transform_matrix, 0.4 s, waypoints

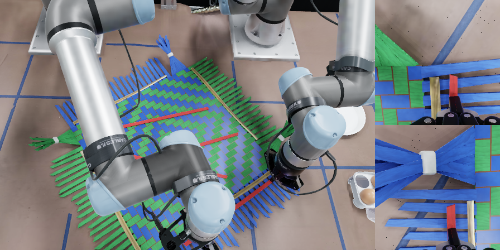R 751 84 24, 0 0 -100, -83 -55 0, 0. L 594 315 23, 0 0 -100, 83 55 0, 1. Camera 870 14 802, -50 6 -87, 1 100 6
right matrix: 0.552 -0.834 0.002 0.751 -0.834 -0.552 -0.003 0.084 0.003 0.000 -1.000 0.024; gripper: 0.000
left matrix: -0.555 0.832 0.004 0.594 0.832 0.555 0.001 0.315 -0.001 0.004 -1.000 0.023; gripper: 0.001

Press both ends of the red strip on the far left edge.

right matrix: 0.552 -0.834 0.004 0.757 -0.834 -0.552 -0.002 0.076 0.004 -0.002 -1.000 0.022
left matrix: -0.554 0.832 0.006 0.590 0.832 0.554 0.003 0.323 -0.001 0.007 -1.000 0.022; gripper: 0.000
